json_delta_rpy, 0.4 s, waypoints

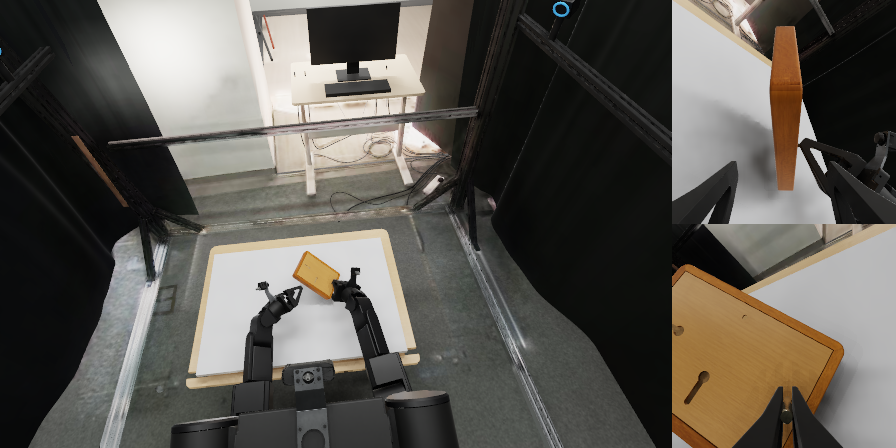R 574 -84 67, 82 42 -38, 17 -82 -55, 6. L 531 64 109, 73 -64 -21, -26 -56 79, 58. Camera -113 -51 1202, 65 -4 -76, -11 -99 -3

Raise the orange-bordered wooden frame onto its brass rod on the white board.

{"right": {"position": {"x": 0.0, "y": -0.1, "z": -0.2}, "rotation": {"roll": -0.1, "pitch": 0.0, "yaw": 0.0}, "grip": 0.00}, "left": {"position": {"x": 52.9, "y": -41.5, "z": -10.1}, "rotation": {"roll": 0.1, "pitch": 1.1, "yaw": -0.1}, "grip": 0.59}}
